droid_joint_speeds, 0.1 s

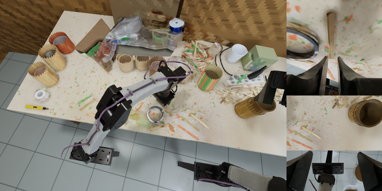R joints -12 85 111 -87 -5 -9, 273 -360 310, 50 -2 -87, -3 -100 1, 87. L joints -44 132 114 -71 0 -94, 302 -32 47, 1 -2 -100, 77 -64 2, 18. Camera 38 53 747, 39 6 -92, 15 -99 0

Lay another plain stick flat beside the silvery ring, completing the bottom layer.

[0.00, 0.00, 0.00, 0.00, 0.00, 0.00, 0.00, 0.27, -0.41, -0.64, 0.23, 0.00, 0.31, 0.71]
